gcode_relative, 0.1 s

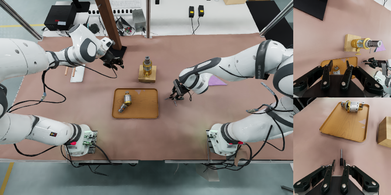R 290 -190 27, -16 47 -87, 95 31 -1, 31. L 445 220 225, 0 -40 -91, 1 -91 40, 52. Camera -53 17 935, 35 1 -94, -1 -100 -1

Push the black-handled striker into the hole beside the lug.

T1 G91 G1 X0.0 Y0.0 Z0.0 A0.0 B0.0 C0.0 S19.3
